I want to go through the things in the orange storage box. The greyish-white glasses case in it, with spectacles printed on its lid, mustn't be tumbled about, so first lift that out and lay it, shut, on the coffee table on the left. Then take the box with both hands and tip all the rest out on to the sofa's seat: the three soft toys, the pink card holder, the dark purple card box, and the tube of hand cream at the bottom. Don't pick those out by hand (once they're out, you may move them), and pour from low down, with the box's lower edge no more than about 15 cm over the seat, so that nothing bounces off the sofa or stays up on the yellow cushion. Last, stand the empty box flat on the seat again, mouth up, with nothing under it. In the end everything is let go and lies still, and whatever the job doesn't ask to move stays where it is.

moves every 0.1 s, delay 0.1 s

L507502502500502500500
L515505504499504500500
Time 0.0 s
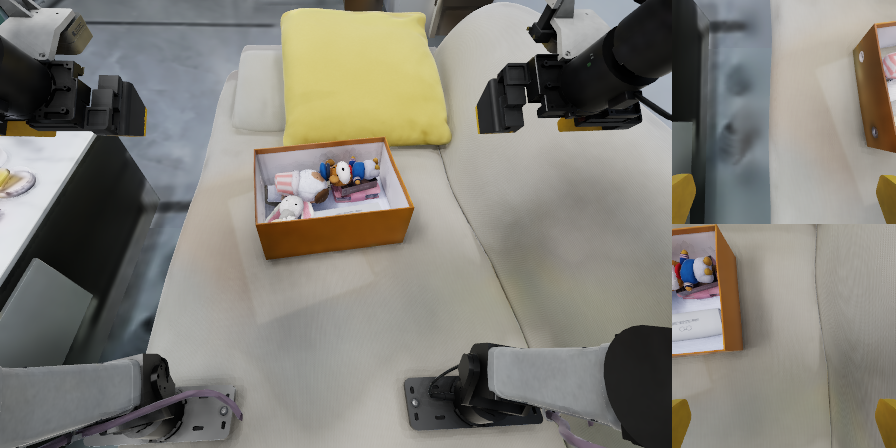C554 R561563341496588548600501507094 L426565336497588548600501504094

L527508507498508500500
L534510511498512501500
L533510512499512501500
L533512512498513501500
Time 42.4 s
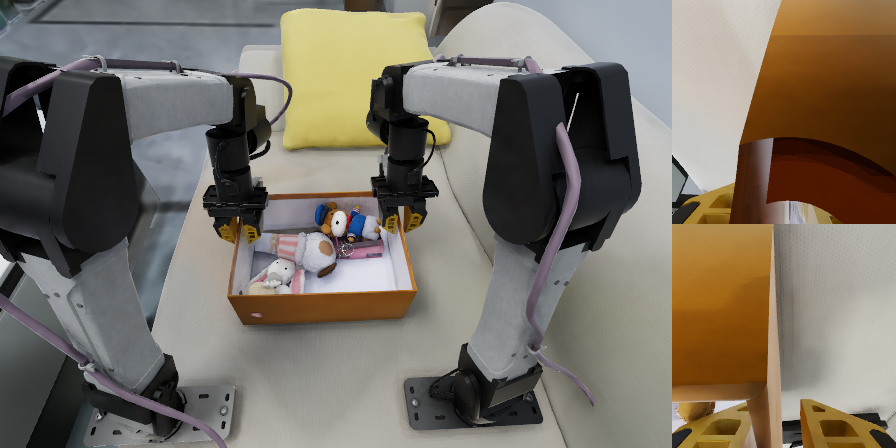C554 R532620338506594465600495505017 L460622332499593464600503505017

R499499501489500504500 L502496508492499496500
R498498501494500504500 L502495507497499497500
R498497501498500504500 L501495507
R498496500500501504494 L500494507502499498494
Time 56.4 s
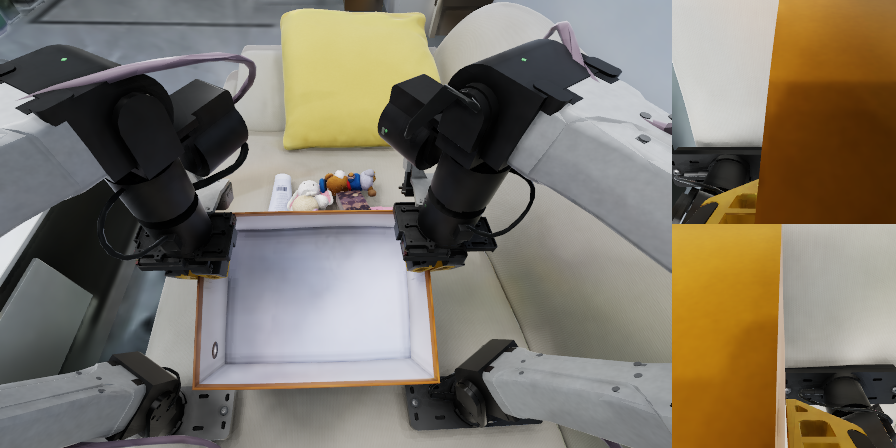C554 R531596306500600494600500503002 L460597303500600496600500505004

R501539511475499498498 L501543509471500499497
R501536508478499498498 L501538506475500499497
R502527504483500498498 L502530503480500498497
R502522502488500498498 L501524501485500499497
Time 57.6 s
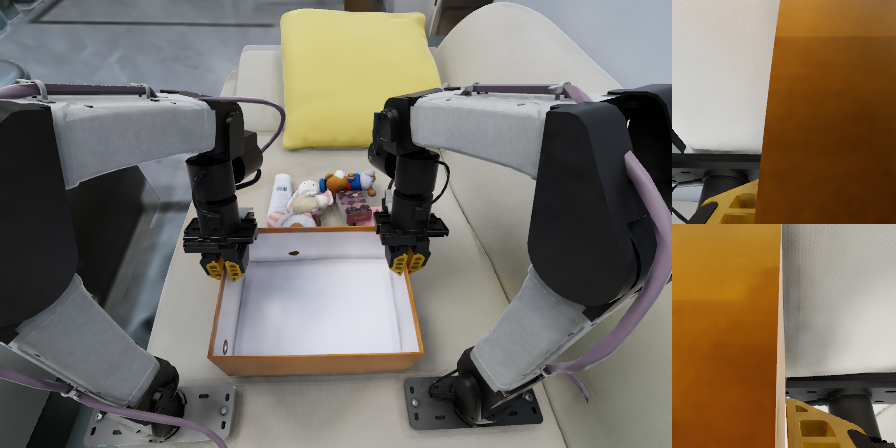C554 R530618316501590456600501503002 L459619312501591458600501505004

R503505497497499498498 L502508496495499499497
R503502496 L502506495495499499497
R503501496 L502504494496499500497
R503501496 L502504494496499500497
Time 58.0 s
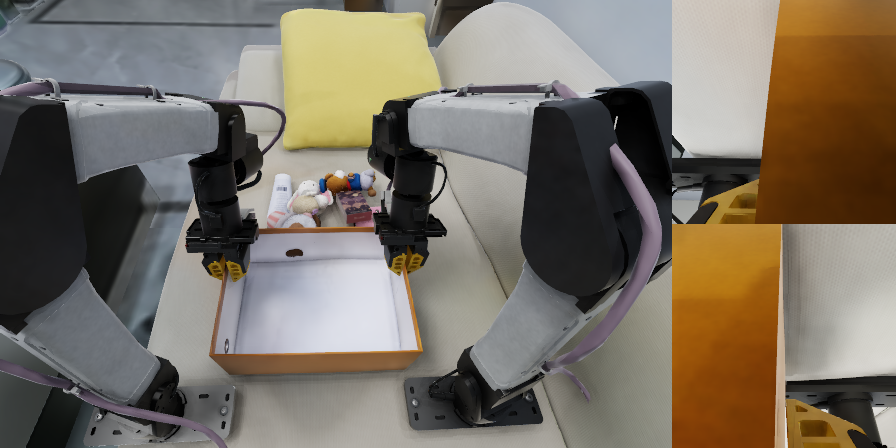C554 R530620316501589455600501503002 L459620312501590457600501505004

R503501496 L502504494495499500497
R503501496 L502504494496499500497
R503501496 L502504494496499500497
R503500496 L502502495496499500497
R503500496 L502502495496499500497
R503498494 L502501493497499500497
R503497493 L503499491497499500497
R504498492 L503500490497499500497
R504499492 L503501489497499500497
R504499492 L503501489497499500497
R504499492 L503501489497499500497
R504499492 L503501489497499500497
R504499492 L503501489497499500497
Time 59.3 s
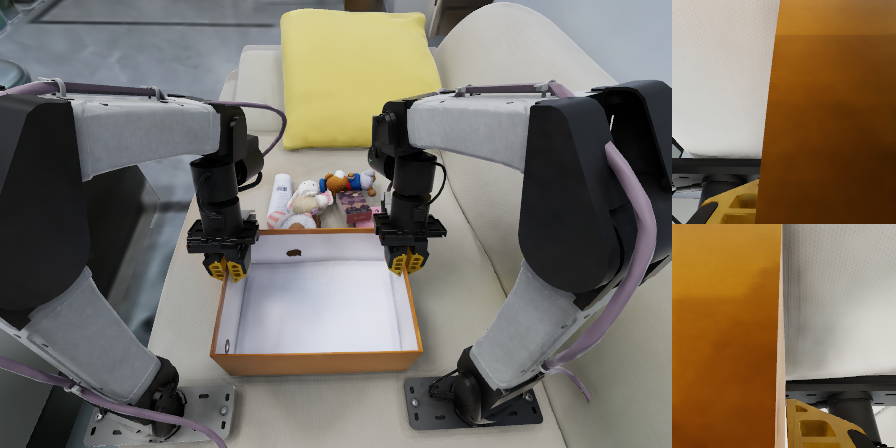C554 R530620316501589454600500503002 L460621312501590456600501505004

R503498495 L502500492
R502498497 L501499494
R502498498 L501499494
R502497497 L501499494
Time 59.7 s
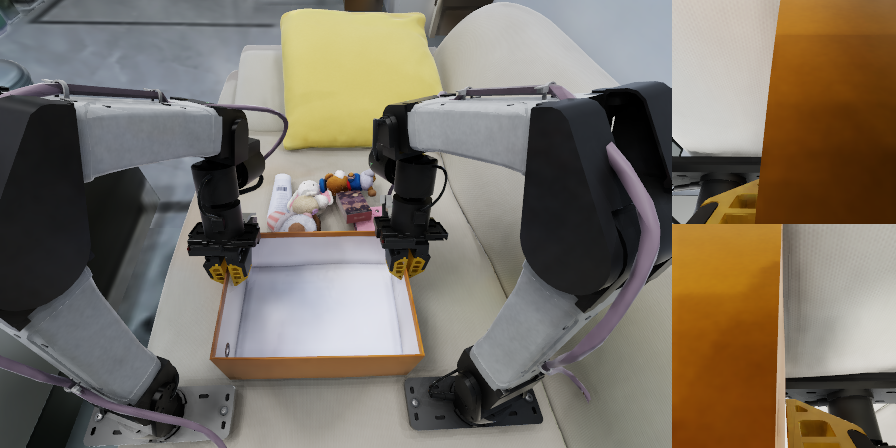C554 R531620315501588453600500503002 L460621311501589455600501504004

R502498498 L501499495
R501498500 L500499497
hold
hold
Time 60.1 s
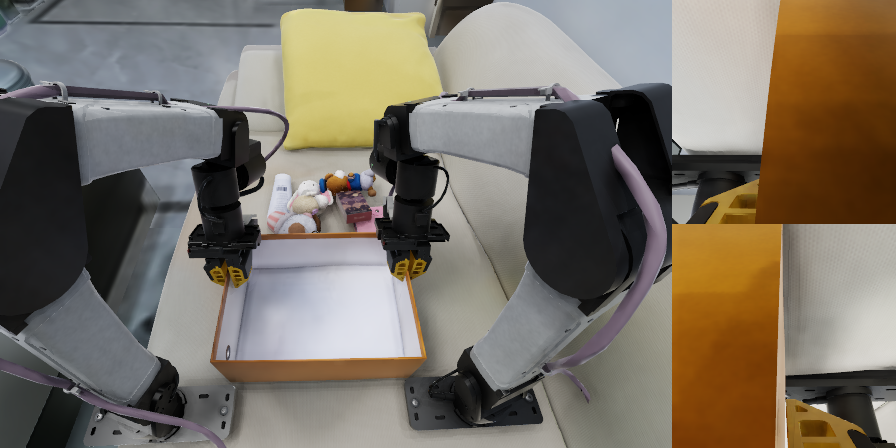C554 R531620314502588453600500503002 L460621310502589455600500504004

hold
hold
R500500501501500500524 L500500500499499500523
R500500500501500500524 L500500501499499500523
R501490503505502500515 L499490501503499501516
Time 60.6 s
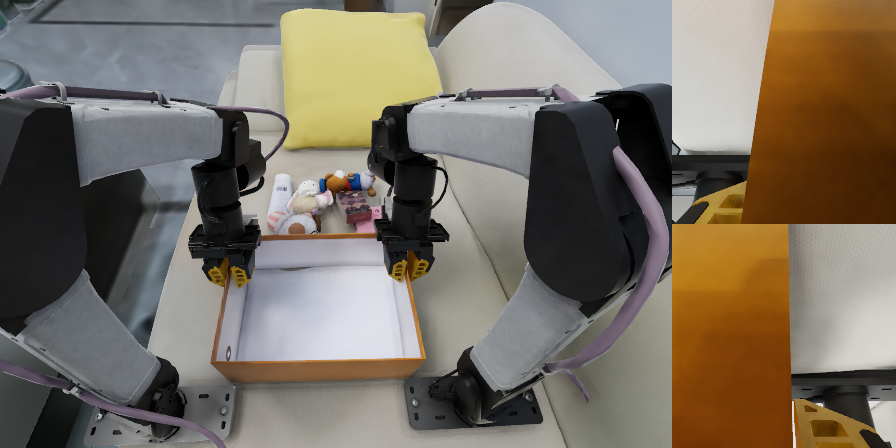C554 R531620313503588453600500507018 L461621310503589455600499505018

R503481504509505499500 L497480503508499502500
R503470507516505500500 L495467504515500502500
R503463511522506500500 L494460507521500503500
R504461515525507500507 L491458510525500504507
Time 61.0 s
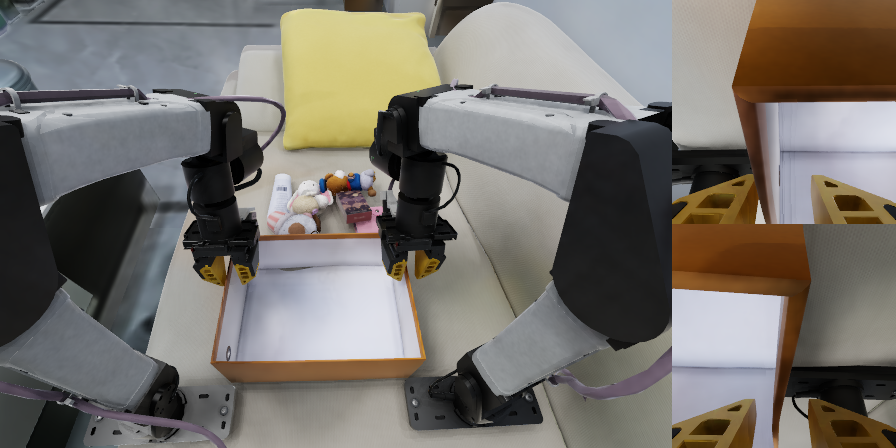C554 R531614312503591459600502510025 L462616309505592460600497506026

R504460518527507500507 L489460511525499505507
R506460520526508500509 L485461512524499506508
R508459520525508500506 L484460513523498507505
R508465520520508499505 L484466513518498507505
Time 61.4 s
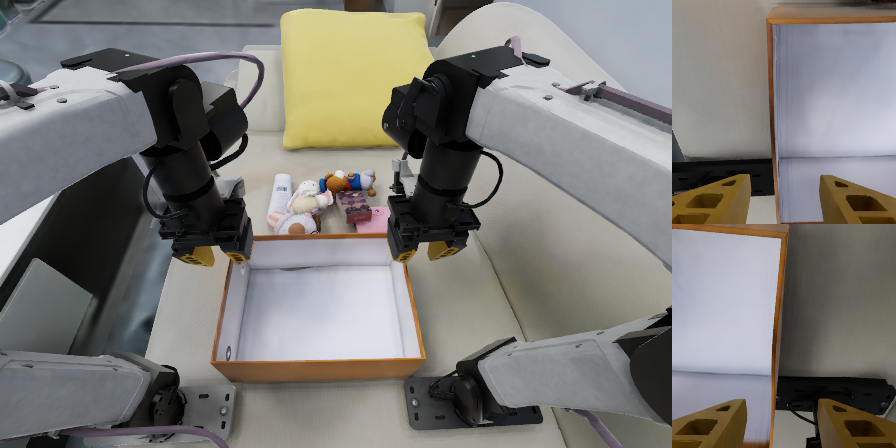C554 R532600314499599488599502511036 L461601311506599490600494505036

R508470518515508499500 L484472512513499507500
R505482516509508499500 L486484509507499506500
R503489513506508499500 L488492507504499506500
R502493511504508500500 L490495505502499505500
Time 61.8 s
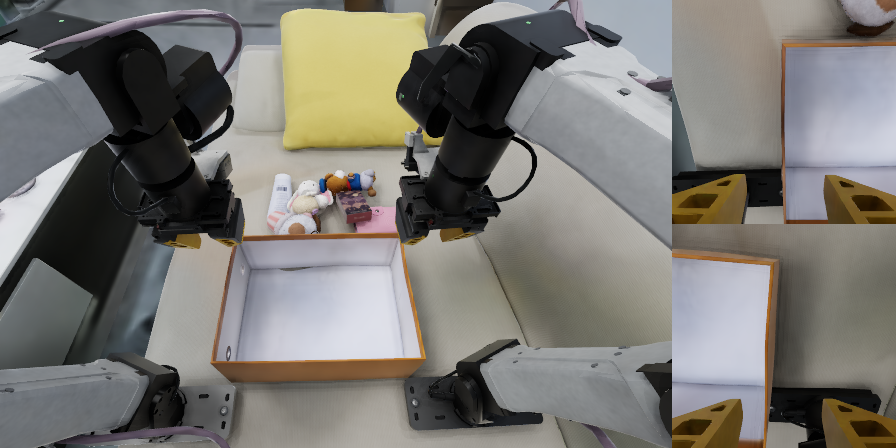C554 R534593316500600501599500511039 L459594314505600503600495505039

R502494511504508500500 L491495505502499505500
R501494511504508501500 L492495505502499505500
R501494510504508501500 L491495505502499505500
R500495509503507501500 L493497504501499504500
